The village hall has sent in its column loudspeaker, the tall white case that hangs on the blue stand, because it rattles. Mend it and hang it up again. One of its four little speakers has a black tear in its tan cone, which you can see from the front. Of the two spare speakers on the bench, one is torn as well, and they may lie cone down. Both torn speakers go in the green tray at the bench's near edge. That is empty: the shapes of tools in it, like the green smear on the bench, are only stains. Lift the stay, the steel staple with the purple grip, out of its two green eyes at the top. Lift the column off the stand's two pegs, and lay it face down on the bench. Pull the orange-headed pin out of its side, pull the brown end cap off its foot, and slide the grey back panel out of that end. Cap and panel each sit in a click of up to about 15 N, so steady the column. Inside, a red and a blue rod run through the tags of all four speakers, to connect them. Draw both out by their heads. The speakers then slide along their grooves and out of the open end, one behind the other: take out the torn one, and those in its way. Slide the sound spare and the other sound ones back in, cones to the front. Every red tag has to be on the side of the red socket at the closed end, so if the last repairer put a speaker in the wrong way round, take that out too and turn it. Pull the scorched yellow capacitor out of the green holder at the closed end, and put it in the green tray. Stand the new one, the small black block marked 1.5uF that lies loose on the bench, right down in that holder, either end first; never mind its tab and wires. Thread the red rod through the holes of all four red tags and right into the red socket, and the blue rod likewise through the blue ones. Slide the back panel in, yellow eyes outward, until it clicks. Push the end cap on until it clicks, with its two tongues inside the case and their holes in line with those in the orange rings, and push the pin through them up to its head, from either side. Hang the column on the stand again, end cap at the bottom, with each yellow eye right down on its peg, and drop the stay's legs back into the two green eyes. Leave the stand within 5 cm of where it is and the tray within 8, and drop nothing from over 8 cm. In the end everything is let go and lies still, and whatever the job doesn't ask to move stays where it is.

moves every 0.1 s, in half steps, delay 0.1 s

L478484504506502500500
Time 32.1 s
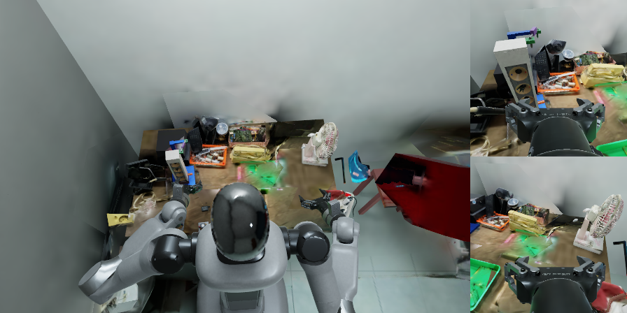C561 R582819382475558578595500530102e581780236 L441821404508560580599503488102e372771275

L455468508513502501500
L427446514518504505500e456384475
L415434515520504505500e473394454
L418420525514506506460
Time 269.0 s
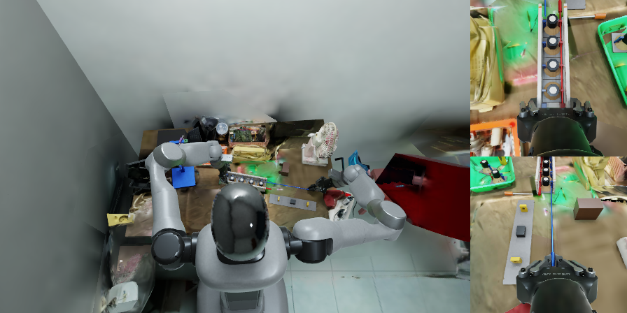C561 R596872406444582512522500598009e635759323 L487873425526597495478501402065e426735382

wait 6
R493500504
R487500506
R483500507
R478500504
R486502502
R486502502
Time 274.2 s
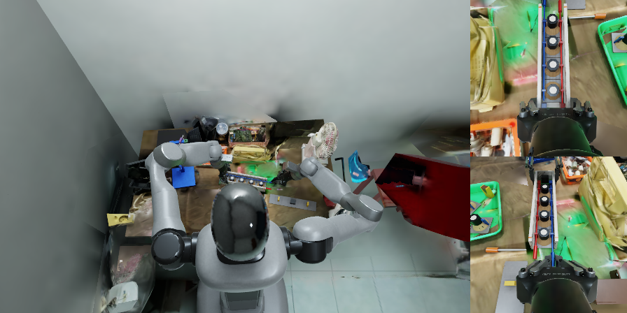C561 R544872417444582512522500598008e624774335 L487873425526597495478501402065e426735382

R488498501
R490498501
R488498501
R484498502
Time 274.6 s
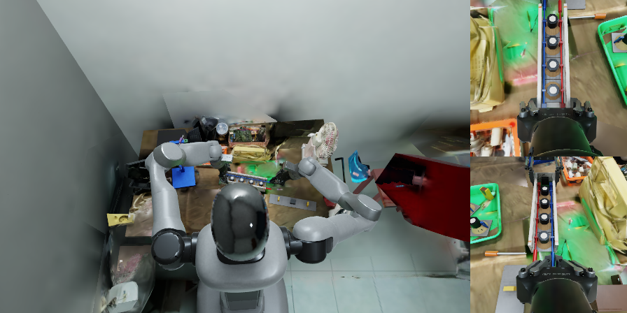C561 R542872418444582512522500598009e623775336 L487873425526597495478501402065e426735382

R484498502
R490498503
R496498501
R496498499
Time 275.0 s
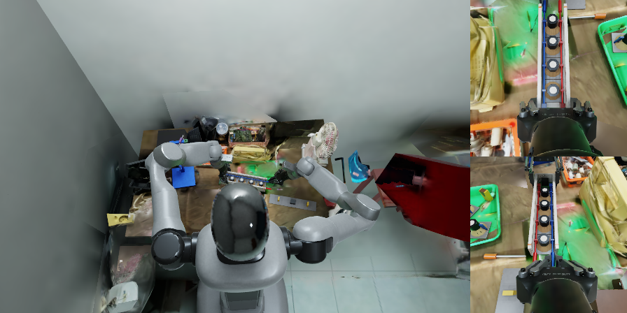C561 R541872418445582512522500598009e622775336 L487873425526597495478501402065e426735382

R496498499
R496498499
R496498499
R496498499
R496498499
R496498501
R496498501
R496498501
R496498501
R496498501
R496498501500500500514
R496498501500500500513
R498498499500500500511
R511502503 L503500497
R511502503 L503500497
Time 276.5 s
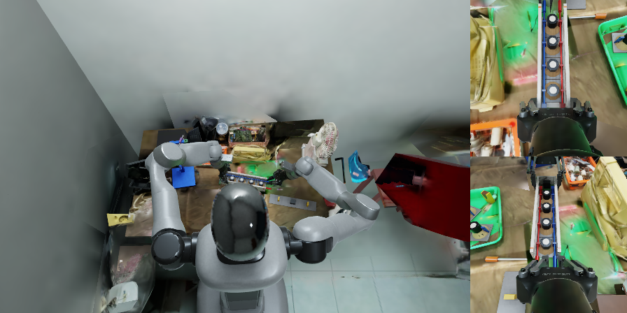C561 R539872417444582512521501598019e622775336 L487873425525597495479501402065e426735382

R509502504 L503500497
R509502502 L503500497
R520482497 L503500497
R533462491 L503500497
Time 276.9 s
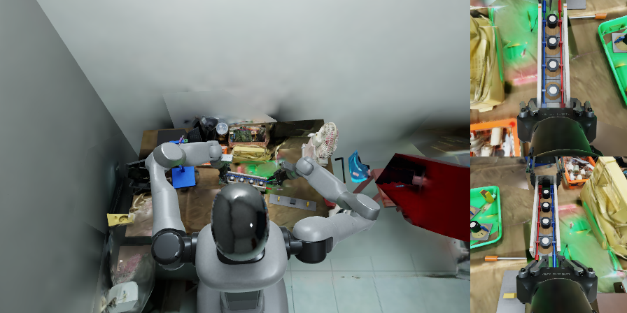C561 R541871418444582513522500598020e624774335 L487873425525597495479501402065e426735382

R543462469500498506522 L503500497
R545474452501498510522
R552488440500500506516
R549492437500498506500
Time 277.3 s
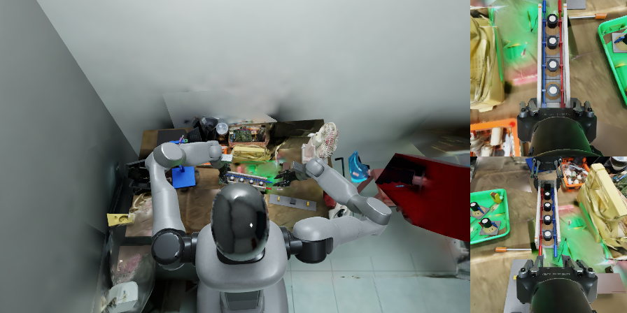C561 R549865413441580514522499598040e629768329 L487873425525597495479501402065e426735382

R548496439501498510500
R553502438500498508500
R533504456
R529508461499498504500e509488473
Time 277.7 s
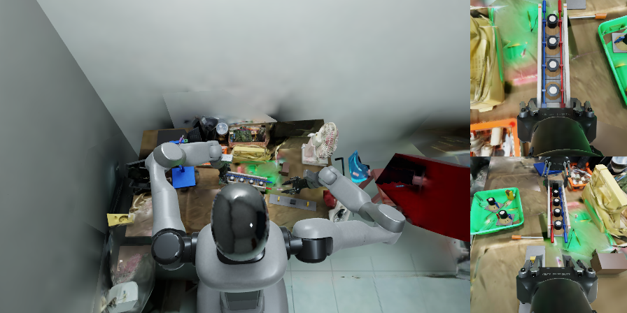C561 R560864402437576515522499598042e636761319 L487873425525597495479501402065e426735382

R526508458500498508500e508490471
R541516451497500505500
R531512460497500505500
R521510471
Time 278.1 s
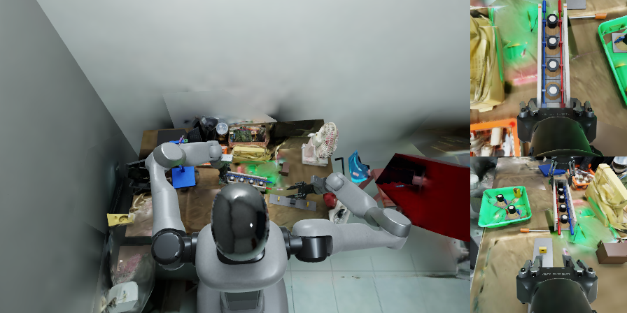C561 R565864396433573515521499598042e637758315 L487873425525597495479501402065e426735382

R518510474499500502500
R514510477
R514510477499498502500
R509508481
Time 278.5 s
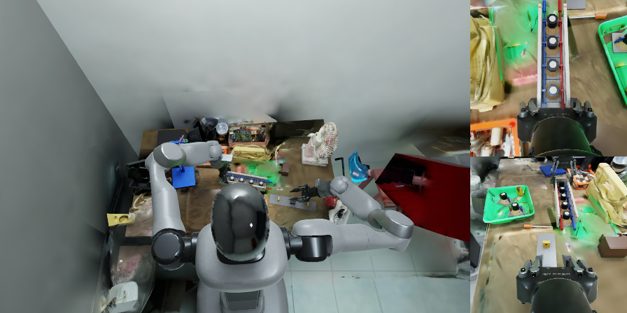C561 R568865393431571516521498598042e638756313 L487873425525597495479501402065e426735382

R509510479
R507510479
R507510479497500503500
R507508481
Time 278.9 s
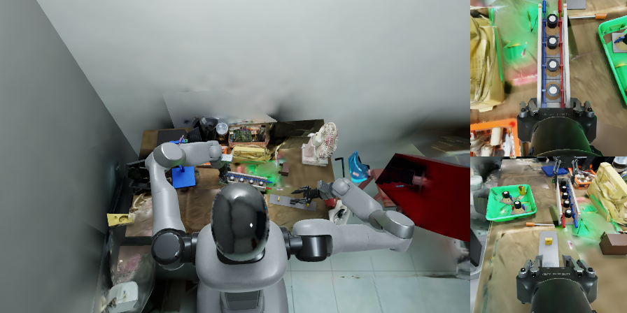C561 R570866391431570516521499598042e638756312 L487873425525597495479501402065e426735382

R506508484
R501504489
R499504490 L503500497
R499504490
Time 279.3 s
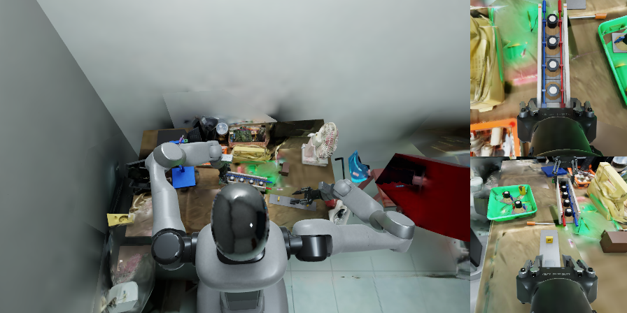C561 R571866391431570516521499598042e638755312 L487873425525597495479501402065e426735382

R497504490
R497504490
R498502492
R498502494
R499502496
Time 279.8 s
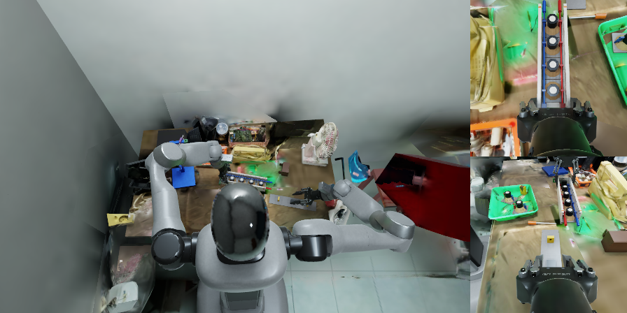C561 R571867390431570515521500598042e638755312 L487873425525597495479501402065e426735382

hold
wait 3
R501514498
R505526496 L503500497
R505530495
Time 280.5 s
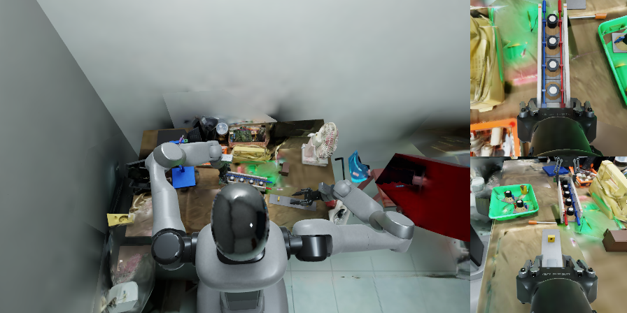C561 R571869389430570514520500598042e638756312 L487873425525597495479501402065e426735382

R504518499
R502514501 L503500497
R501516502
R500516500
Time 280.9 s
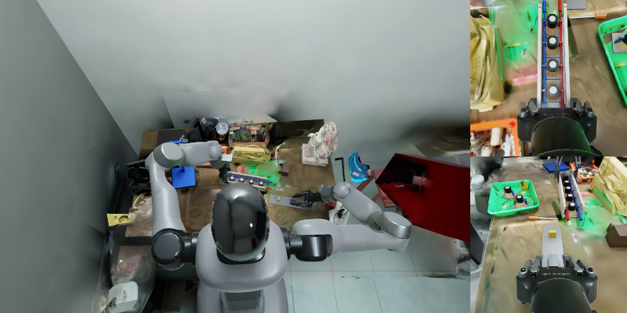C561 R571872389430570514521500598042e637759313 L487873425525597495479501402065e426735382

R501514502
R501514502
R501514502
R501512502
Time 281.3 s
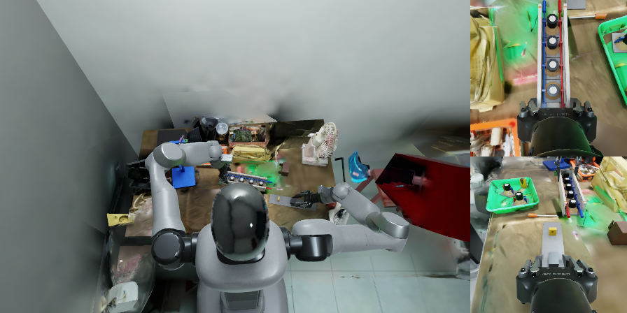C561 R571875389430570514521500598042e637760313 L487873425525597495479501402065e426735382

R501508502
hold
R501502502502500499460
R501502502502500499460
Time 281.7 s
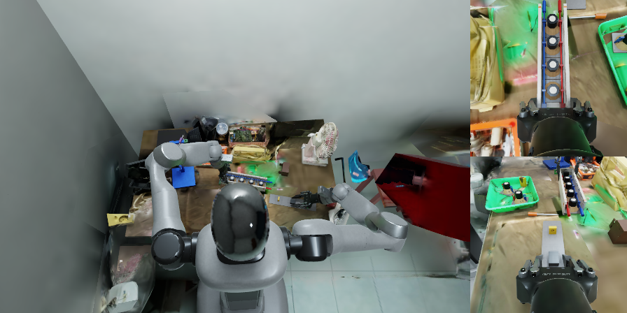C561 R572876389430570515521500598032e636761313 L487873425525597495479501402065e426735382

R500500500500500500469
R500500500500500500479
R500500500500500500479
R500500500500500500479
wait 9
L503500497
hold
hold
hold
R500478500
R500458500
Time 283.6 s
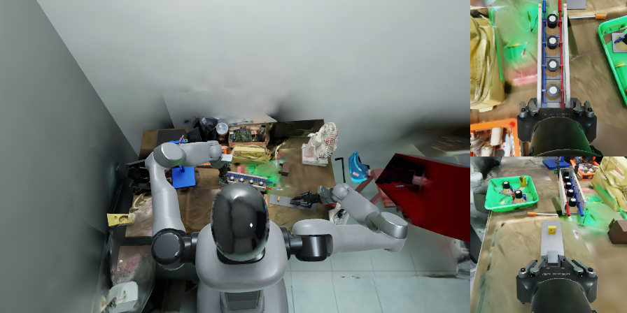C561 R571875388431570515521500598022e637760313 L487873425525597495479501402065e426735382

R498442517500508500490
R494438537500516500490
R491458542502516501490
R492478538504514501490
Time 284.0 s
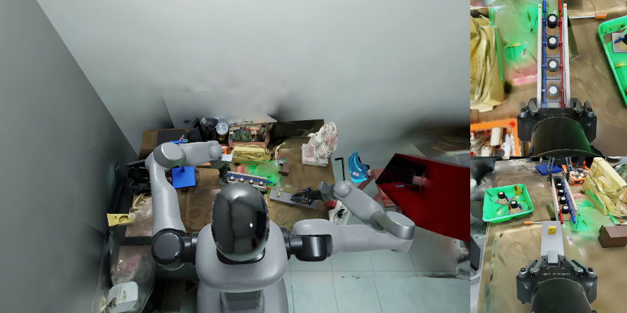C561 R571866393432570520529501596022e639755311 L487873425525597495479501402065e426735382

R493492529502512499490
R494492522500510500490
R495494514
R495494514502504501490
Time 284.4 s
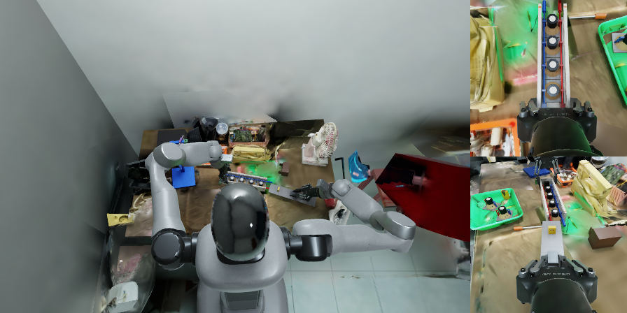C561 R570865397434571525536501593022e639755311 L487873425525597495479501402065e426735382

R494494516502504501490 L503500497
R494496516501506502490
R495494518501506502490
R497494518502506499490
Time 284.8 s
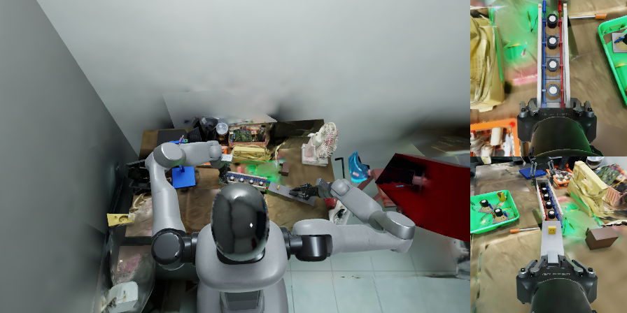C561 R570865399434570527539501592022e639755312 L487873425525597495479501402065e426735382

R498494515
R496492509
R498494507
R498494507
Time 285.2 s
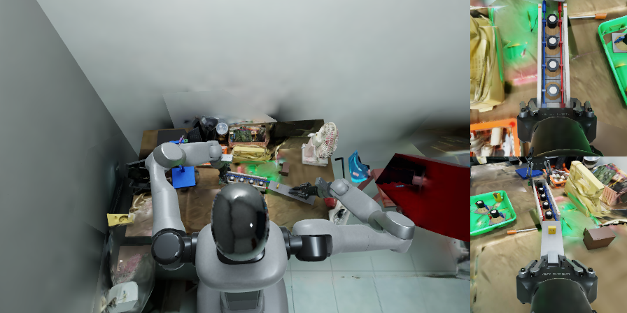C561 R570865401435571528540500592022e638755312 L487873425525597495479501402065e426735382

R498494507
R497496505
R499498502
hold
hold
hold
L503500497
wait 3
R495500505
R490500509
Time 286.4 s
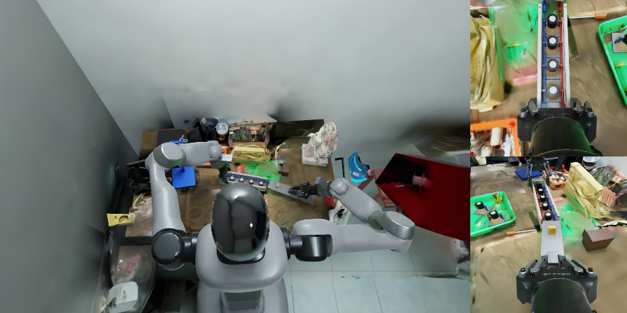C561 R569864401435570529540500591022e638756312 L487873425525597495479501402065e426735382

R484500509
R483502505
R486500494
R491502484
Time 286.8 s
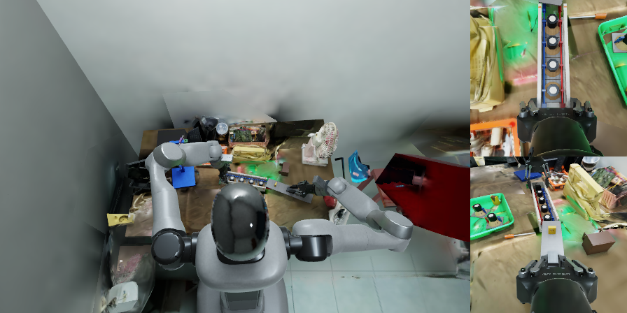C561 R566864403435570529541499591022e638757312 L487873425525597495479501402065e426735382

R500506484
R503508487
R501510489
R501512489
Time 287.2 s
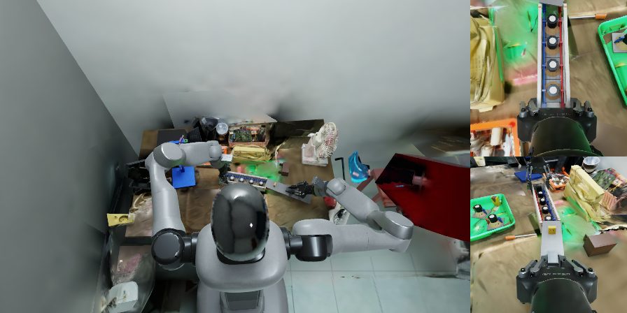C561 R565864402435570530541499591022e638757312 L487873425525597495479501402065e426735382

R502510493500496500490
R502506499500490500490
R503504503501486498490
R503502510503488497490
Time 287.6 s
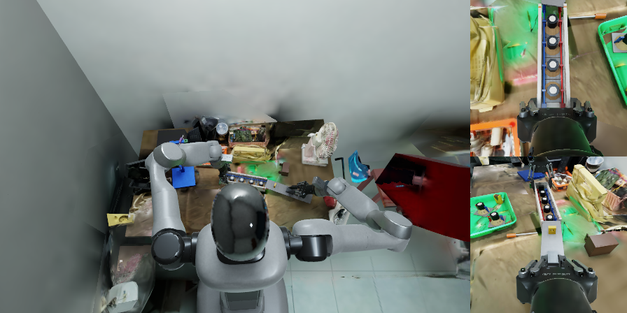C561 R566865403434570527536498593022e637758313 L487873425525597495478501402065e426735382

R501502510502490499490
R501504510500490500490
R499504511500490500490
R497502511500490500490
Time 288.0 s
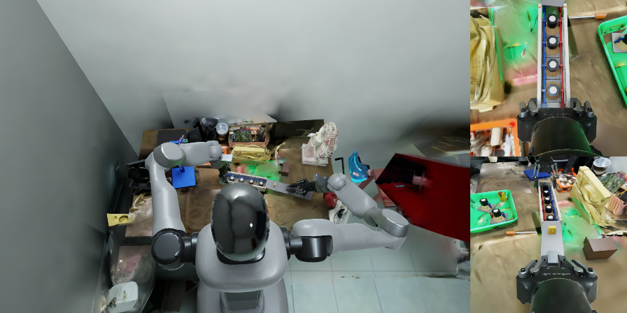C561 R567865405432570523529497596022e636761316 L487873425525597495478501402065e426735382

R494502508498494501490
R493502504496498501490
R490502501495498504490
R496502499
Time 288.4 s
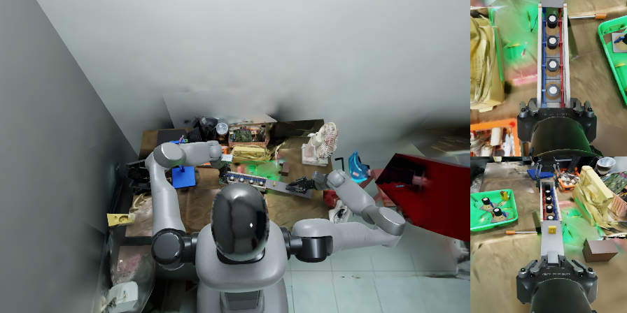C561 R565865406431570519526499597022e635763318 L487873425525597495478501402065e426735382

R497502503
R495500505498496501490
R493500506499494498490
R494500508499494498490
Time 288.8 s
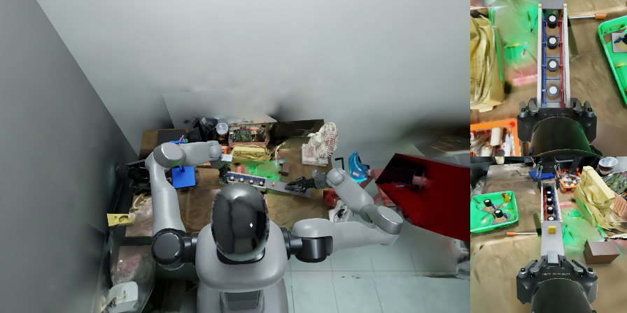C561 R565865407431570517524500597022e634765320 L487873425525597495478501402065e426735382

R494500508500494500490
R496500507
R497500505
hold
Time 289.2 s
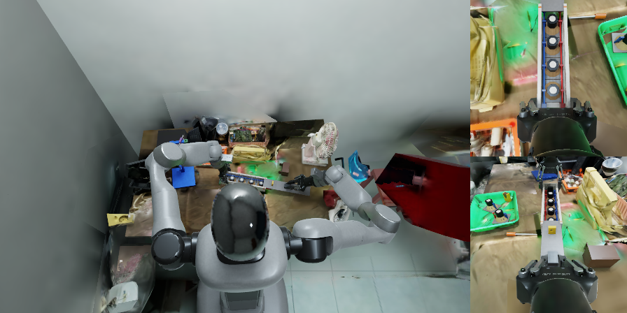C561 R564865408430570515521500598022e633766322 L487873425526597495478501402065e426735382

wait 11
R486498502
R469494507499500498490
R453492509
R447494511
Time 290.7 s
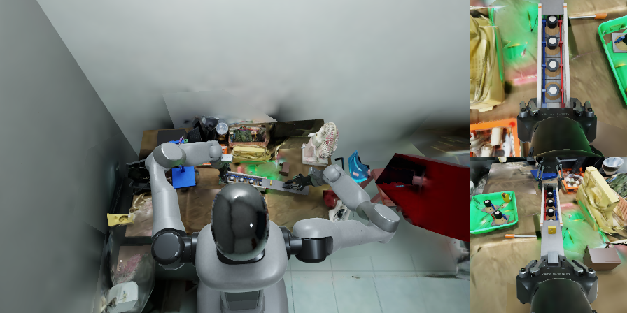C561 R559864409431571515522501598022e632767323 L487873425526597495479501402065e426735382

R444496509
R442496510 L503500497
R433496512 L503500497
R425498514 L503500497
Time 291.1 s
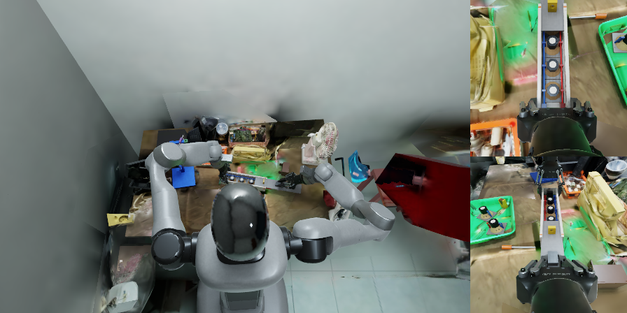C561 R549864412431571515522501598022e629770326 L487873426525597495479501402065e426735382

R439496511 L503500497
R441496510e478530510 L503500497
R431496513e472536512 L503500497
R434496510 L503500497
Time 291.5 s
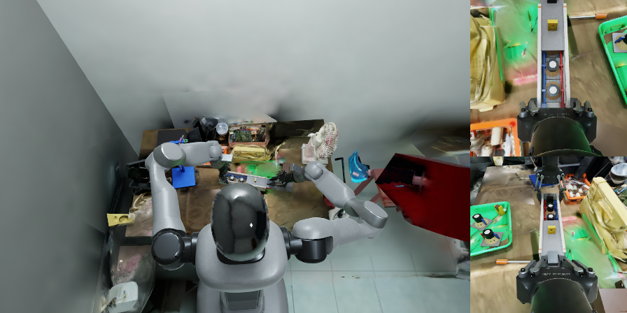C561 R536865415432571515522500598022e625776329 L487873426525597495479501402065e426735382

R439496511 L503500495
R433496512 L503500495
R437496511 L503500497
R439496511 L503500497
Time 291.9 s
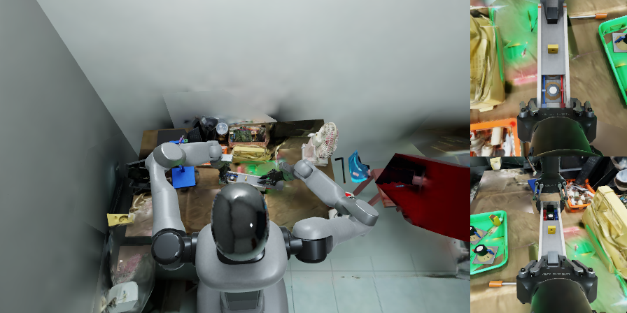C561 R524865417431571515522500598022e619781333 L487873426525597495479501402065e426735382

R433498512 L503500495
R439498511 L503500497
R449498510 L503500497
R457498508e472522510 L503500497
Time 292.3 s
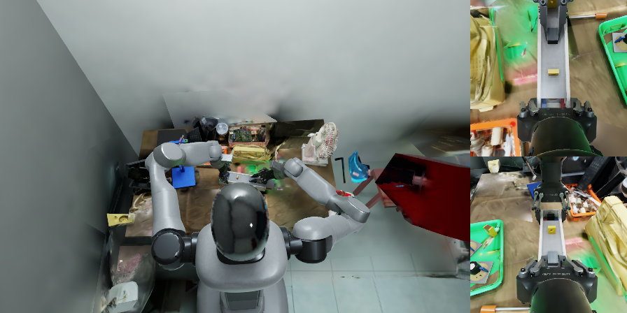C561 R513865419431571515522501598022e614785337 L487874426525597495479501402065e426735382

R458498507e473522507 L503500497
R470498504 L503500497
R476498504 L503500497
R480498503 L503500497
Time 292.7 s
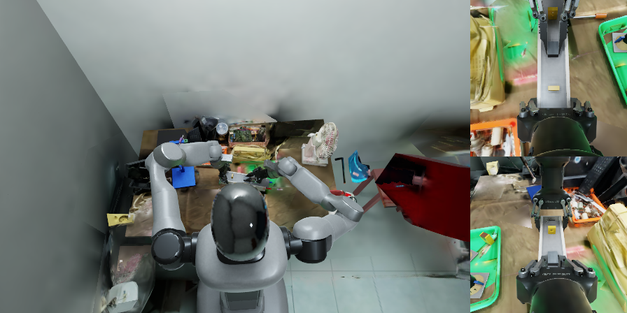C561 R507865421431571515521501598022e610788339 L487874426526597495479501402065e426735382

R482498503 L503500497
R488498501 L503500497
R486498502 L503500497
R486498502 L503500497
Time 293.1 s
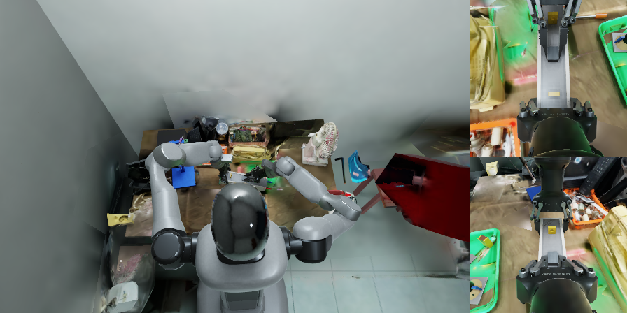C561 R505865421431571515521501598022e609789340 L487874426526597495479501402065e426735382

R484498502 L503500497
R484498502 L503500497
R484498502 L503500497
R486498502 L505500495
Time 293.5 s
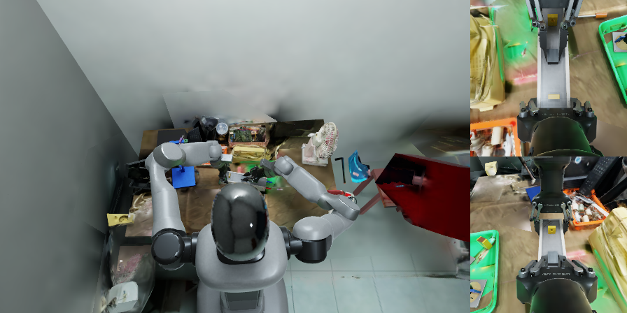C561 R504865422431571515522501598022e608789341 L487874426525597495479501402065e426735382

R487498499 L507500494
R489498499 L507500494
R489498499 L507500494
R489498499 L507500494
R489498499 L507500494
R489498499 L507500494
R489498499 L507500494
R489498499 L507500494
R489498499 L507500494
R489498499 L507500494
R489498499 L507500494
R489498499 L507500494
R489498499502500501519 L507500494
R489498499502500501519 L507500494
R489498499502500501516 L507500494
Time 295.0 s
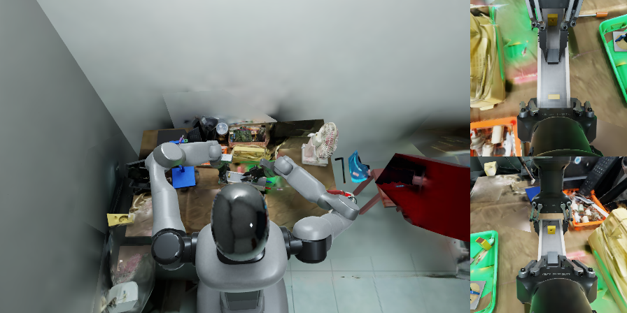C561 R502864423431571516522499597035e607789341 L487874426525597495479501402065e426735382

R498502492498498501505 L507500494
R498502494 L507500494
R499502496 L507500494
L507500494
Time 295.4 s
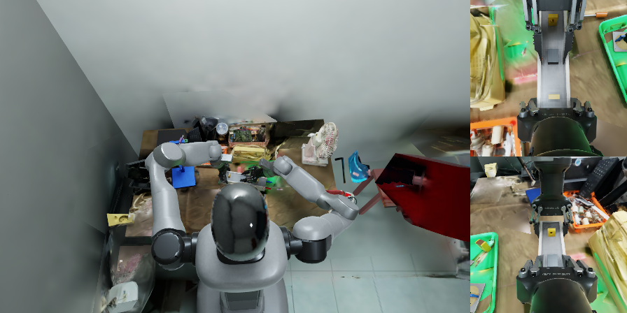C561 R502864422431571515522500598040e607789341 L487874426525597495479501402065e426735382

R505478496 L507500494
R510456497 L507500494
R539440506500500494540 L507500494
R564438513499500488540 L507500494
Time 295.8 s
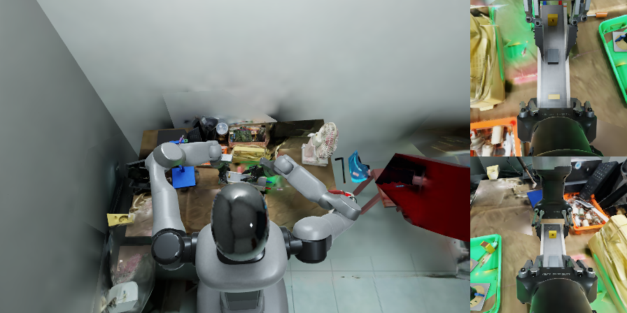C561 R505858421432572514521501598050e610786341 L487874426525597495479501402065e426735382

R576454520498500484540 L507500494
R575470523498500484521 L507500494
R572484520498500484509 L507500494
R574492519498500484500 L507500494
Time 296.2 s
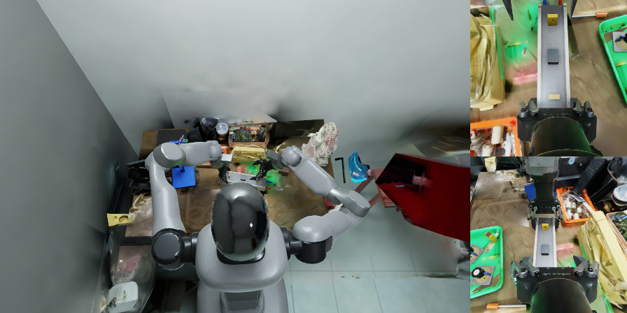C561 R519851425440579513521500598090e616779343 L487874426525597495479501402065e426735382

R576498520495500483500 L507500494
R576498520495500483500 L507500494
R575502523498502484500 L507500494
R577508522498502484500 L507500494
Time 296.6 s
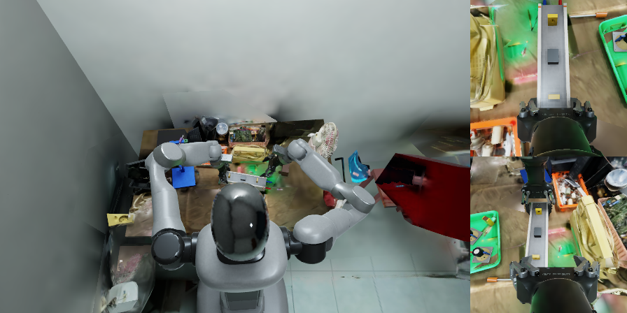C561 R533851428449585510520500598090e618773346 L487874426525597495479501402065e426735382

R576510519495500483500 L507500494
R574512521495500483500 L507500494
R573516523498502484500 L507500494
R572518522498502484500 L507500494
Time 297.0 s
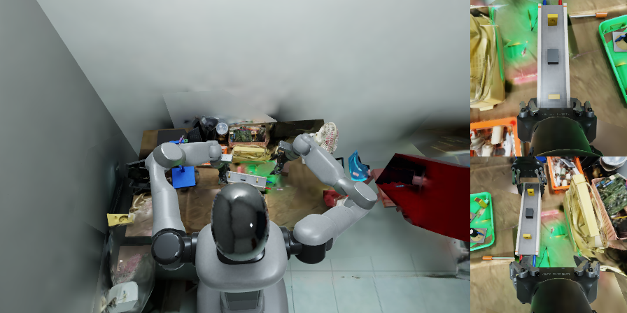C561 R547853432459591508520500598090e619769348 L487874426525597495479501402065e426735382

R567518519496500485500 L507500494
R559516519497500488500 L507500494
R545516514497502490500 L507500494
R538516510497502490500 L507500494
